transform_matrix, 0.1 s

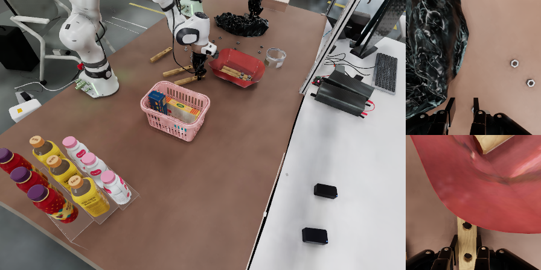R 403 -192 18, -1 0 -100, 81 -58 0, 26. L 510 385 161, 0 0 -100, 80 -60 0, 29. Camera 847 -1137 852, -22 55 -80, 89 45 6
right matrix: 0.581 0.814 -0.006 0.403 0.814 -0.581 -0.002 -0.192 -0.005 -0.004 -1.000 0.018; gripper: 0.026
left matrix: 0.600 0.800 0.004 0.510 0.800 -0.600 0.004 0.385 0.006 0.001 -1.000 0.161; gripper: 0.029

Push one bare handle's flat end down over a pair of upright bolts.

right matrix: 0.581 0.814 -0.005 0.402 0.814 -0.581 -0.001 -0.192 -0.003 -0.004 -1.000 0.022; gripper: 0.000
left matrix: 0.598 0.801 0.004 0.510 0.801 -0.598 0.003 0.385 0.005 0.002 -1.000 0.161; gripper: 0.030
